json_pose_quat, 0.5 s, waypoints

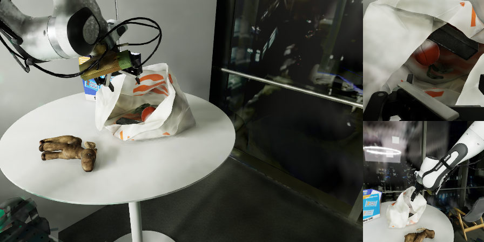R 574 86 209, 53 -3 -85, -43 85 -30, 88. Camera -59 -393 481, 82 35 -45, 41 -91 3
{"arm": {"position": [0.574, 0.086, 0.209], "rotation": [0.261, -0.257, 0.926, -0.091], "gripper": 0.088}}

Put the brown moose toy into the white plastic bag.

{"arm": {"position": [0.454, 0.162, 0.210], "rotation": [0.245, 0.064, 0.964, -0.075]}}
